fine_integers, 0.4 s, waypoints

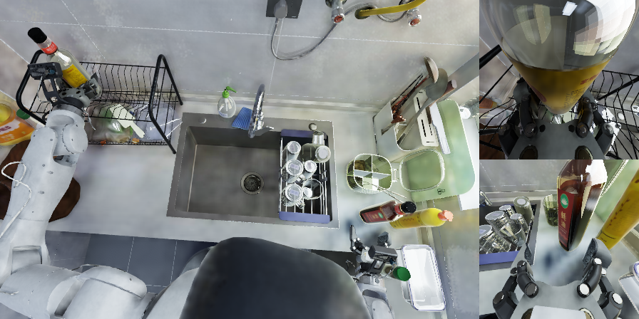R 345 -370 80, 99 10 -12, 10 -99 0, 104. L 505 643 301, 89 40 -24, 41 -91 1, 71. Camera 185 38 931, 31 9 -95, 28 -96 0
34486,-37036,7964,-22939,-1161,-20435,10404,50539,64346,30068,-22383,-4910,-17619,7077

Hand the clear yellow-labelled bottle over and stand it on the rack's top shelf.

34908,-37890,7527,-23278,-667,-20556,10518,50641,65028,29310,-22227,-4972,-17512,3150
